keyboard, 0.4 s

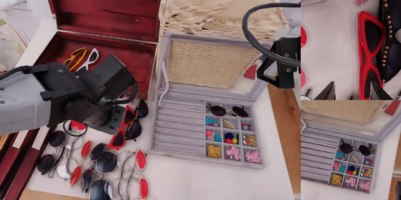R 255 244 209, -6 89 46, 99 0 12, 98. L -84 471 209, 10 96 28, 95 0 -33, 36. Camera 552, 5 86 50, 100 -6 0

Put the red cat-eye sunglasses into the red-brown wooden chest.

L> d3 s5
